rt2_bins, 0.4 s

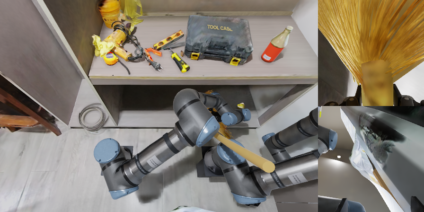R -170 -362 -294, -46 84 29, -87 -35 -34, 88. L 334 -272 -476, 27 63 -72, -83 -22 -51, 45. Camera -193 35 622, 50 1 -87, 1 -100 -1

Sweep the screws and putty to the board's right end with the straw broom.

0 128 128 128 128 128 128 0 127 132 128 128 128 129 240
